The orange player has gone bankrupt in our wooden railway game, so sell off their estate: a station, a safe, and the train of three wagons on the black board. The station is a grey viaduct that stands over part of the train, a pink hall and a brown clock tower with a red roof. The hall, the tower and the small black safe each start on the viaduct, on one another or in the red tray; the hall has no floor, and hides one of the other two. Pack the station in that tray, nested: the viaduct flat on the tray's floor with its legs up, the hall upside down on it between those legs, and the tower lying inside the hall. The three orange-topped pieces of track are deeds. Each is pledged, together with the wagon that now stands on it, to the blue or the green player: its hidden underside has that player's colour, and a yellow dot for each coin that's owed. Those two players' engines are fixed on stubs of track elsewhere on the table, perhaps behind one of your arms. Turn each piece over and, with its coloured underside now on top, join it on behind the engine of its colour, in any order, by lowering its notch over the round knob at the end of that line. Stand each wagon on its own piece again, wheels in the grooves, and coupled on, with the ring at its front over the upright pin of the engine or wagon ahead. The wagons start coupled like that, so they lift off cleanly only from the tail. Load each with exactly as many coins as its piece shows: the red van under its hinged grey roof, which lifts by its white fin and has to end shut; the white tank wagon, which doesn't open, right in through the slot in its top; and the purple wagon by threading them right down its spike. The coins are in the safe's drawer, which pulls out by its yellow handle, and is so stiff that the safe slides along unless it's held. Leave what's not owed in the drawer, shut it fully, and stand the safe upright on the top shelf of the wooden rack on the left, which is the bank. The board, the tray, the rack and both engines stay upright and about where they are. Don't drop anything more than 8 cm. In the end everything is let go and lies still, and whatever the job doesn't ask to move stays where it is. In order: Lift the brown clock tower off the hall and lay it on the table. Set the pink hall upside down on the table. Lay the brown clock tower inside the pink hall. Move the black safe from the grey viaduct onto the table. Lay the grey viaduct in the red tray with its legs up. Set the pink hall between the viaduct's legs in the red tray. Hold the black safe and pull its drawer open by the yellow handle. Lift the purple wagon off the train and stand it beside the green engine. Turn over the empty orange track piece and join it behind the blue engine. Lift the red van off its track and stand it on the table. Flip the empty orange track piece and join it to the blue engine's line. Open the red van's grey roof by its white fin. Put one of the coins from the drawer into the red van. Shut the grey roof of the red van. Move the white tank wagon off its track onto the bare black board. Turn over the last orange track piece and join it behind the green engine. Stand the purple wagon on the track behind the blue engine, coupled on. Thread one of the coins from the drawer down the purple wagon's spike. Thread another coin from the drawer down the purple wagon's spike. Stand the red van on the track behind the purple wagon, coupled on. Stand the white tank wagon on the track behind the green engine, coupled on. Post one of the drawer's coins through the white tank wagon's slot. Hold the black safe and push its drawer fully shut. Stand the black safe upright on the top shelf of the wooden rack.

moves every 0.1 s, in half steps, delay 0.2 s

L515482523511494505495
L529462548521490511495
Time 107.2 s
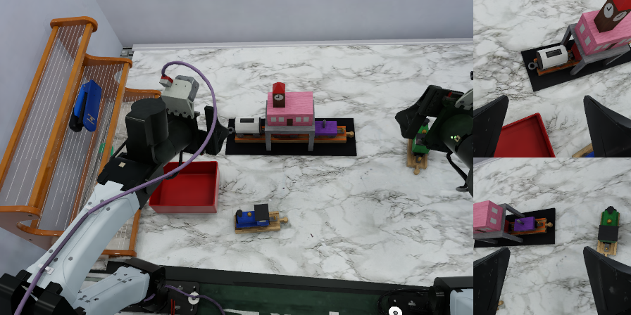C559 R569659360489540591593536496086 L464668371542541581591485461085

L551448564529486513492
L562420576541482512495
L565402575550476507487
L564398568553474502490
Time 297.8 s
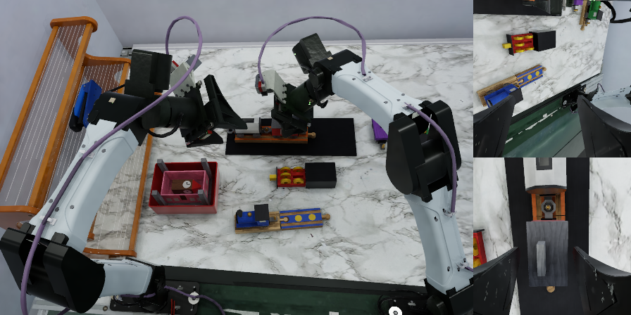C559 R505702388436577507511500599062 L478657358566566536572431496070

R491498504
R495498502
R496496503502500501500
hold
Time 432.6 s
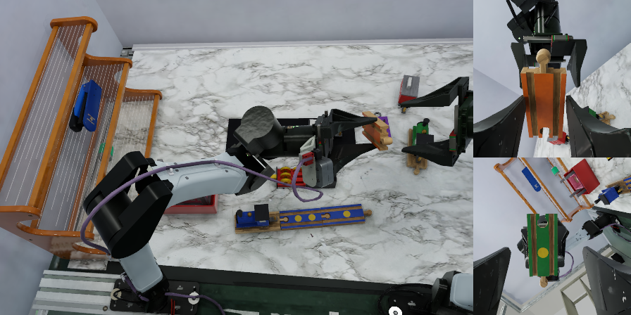C559 R558650350420542542510579440084 L544645342596479483507579439043

R496496496 L500508504
R496498496 L500510504
R496498496 L500510504
R496498496 L500510504
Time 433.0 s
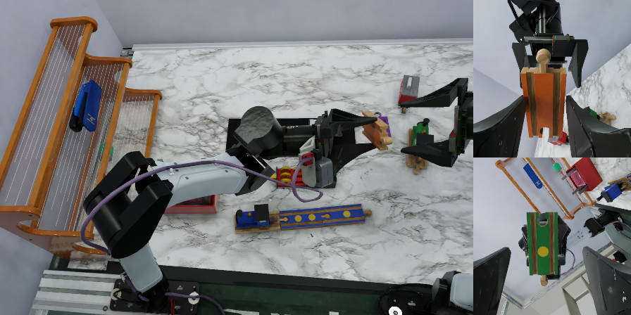C559 R557650350419541542509580440084 L544644342596478483507579439043

R496498496 L500510504
R496498496 L500510504
R496500496 L500510504
R497500496 L502508505
R497500496 L502506505
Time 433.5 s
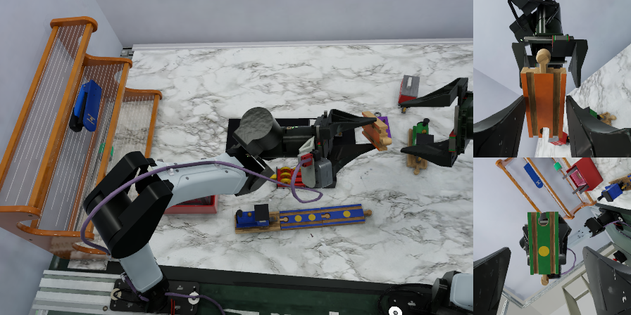C559 R557649349419540542509580440084 L543645342596478483508579439043

L503504504
hold
hold
L501502503
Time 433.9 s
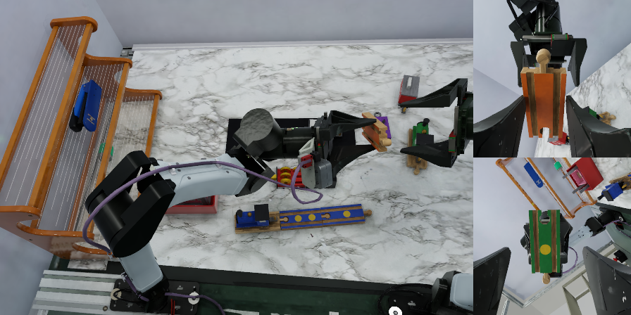C559 R557649349418540542509580440084 L543645342596478484508579439043

L500502504
L501502503
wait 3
R482500500497502501500
R467502503
R456504507
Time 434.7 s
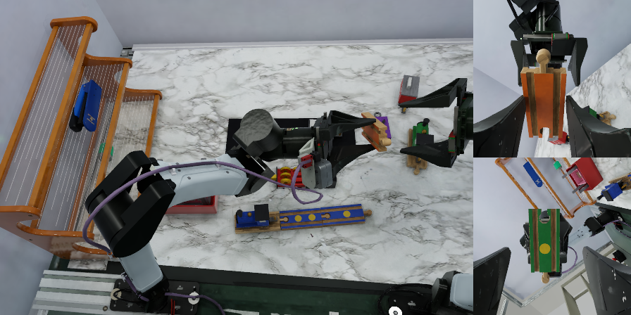C559 R557649349418540541509580441084 L544645342596478484508579439043

R461506519
R477508529499510497500
R486512533500512496500
R491512531501512494500
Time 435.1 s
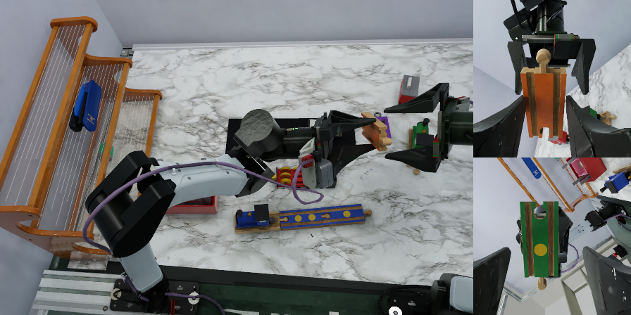C559 R548649347415538538509580440084 L544645342596477485509579439043

R492512529501512494500
R493510528502510492500
R493510528501510494500
R495510527502510492500
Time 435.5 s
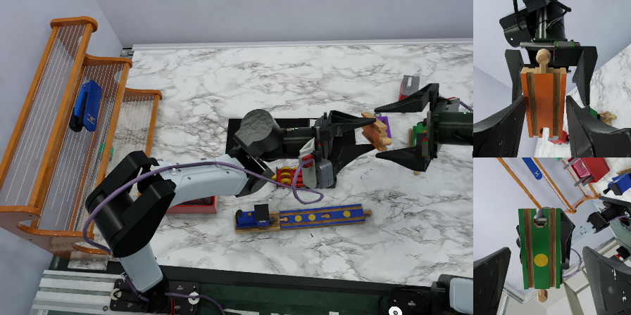C559 R545650348416538538508580440084 L544645342596477485509579439043

R502510523501510494500
R506508523501510494500
R508506520501510494500
R507506517501510494500
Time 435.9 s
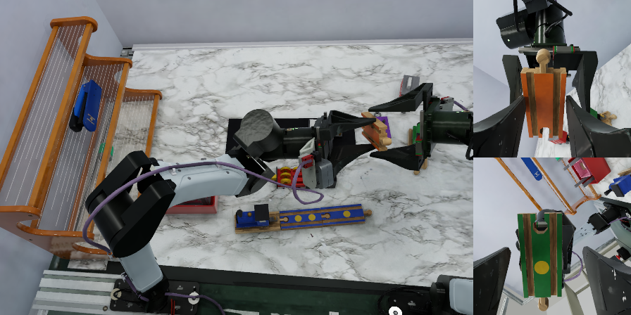C559 R543650349416538538508579440084 L544645342596477485509579439043

R507506517501508494500
R507506517501508494500
R507508517501508494500
R509508518501508494500
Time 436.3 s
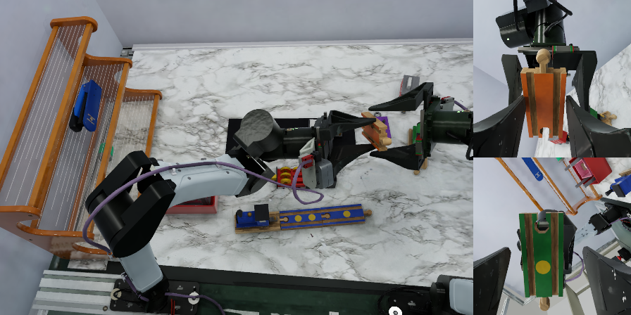C559 R543650349416538539508579440084 L544645342596477485509579439043

R509508518501508494500
R507508517501508494500
R507508517501508494500
R509508518501508494500
R507508517501508494500
R507508517501508494500
R507508517501508494500
R507508517501508494500
R509508518501508494500
R508508515501508494500
R505506512500506496500
R504504509
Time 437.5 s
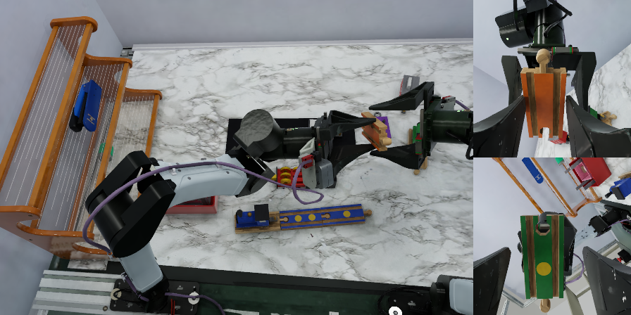C559 R544651350417539540508579440084 L544645342596477485509579439043

R503504508
R504504506
R504502506
R504504506
